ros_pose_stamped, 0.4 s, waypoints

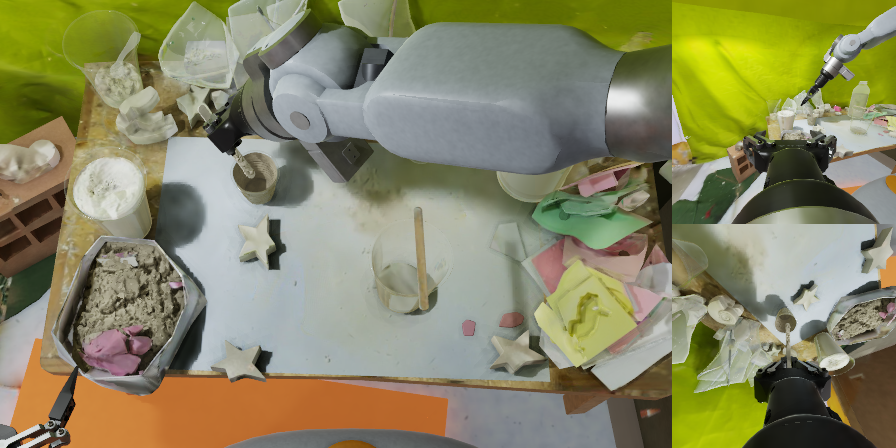R 572 150 114, 34 46 -82, -78 63 3, 9. L 304 320 135, 93 -26 -25, -27 -96 0, 102. Camera 101 16 961, 38 -1 -93, -2 -100 0
right_pose: {position: {x: 0.5719, y: 0.1503, z: 0.1143}, orientation: {x: -0.408, y: 0.863, z: 0.142, w: 0.263}}
right_gripper: {position: 0.0087}
left_pose: {position: {x: 0.3038, y: 0.3196, z: 0.1348}, orientation: {x: 0.783, y: -0.110, z: 0.607, w: 0.083}}
left_gripper: {position: 0.1018}

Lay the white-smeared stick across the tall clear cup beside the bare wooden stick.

right_pose: {position: {x: 0.5742, y: 0.1457, z: 0.1304}, orientation: {x: -0.380, y: 0.880, z: 0.139, w: 0.248}}
right_gripper: {position: 0.0000}
